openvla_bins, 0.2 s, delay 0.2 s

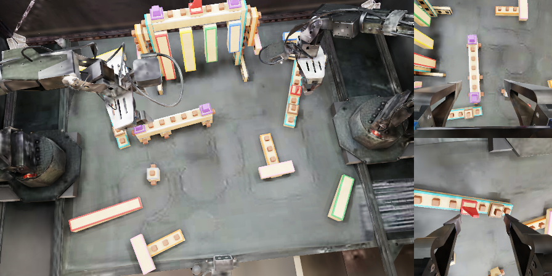R 275 -155 906, 5 54 84, 0 84 -54, 62. L -136 -71 730, 48 19 86, 22 92 -32, 63. Camera 910, -1 -32 -95

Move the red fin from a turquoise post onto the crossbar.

131 119 137 119 159 173 255 128 128 128 128 128 128 255
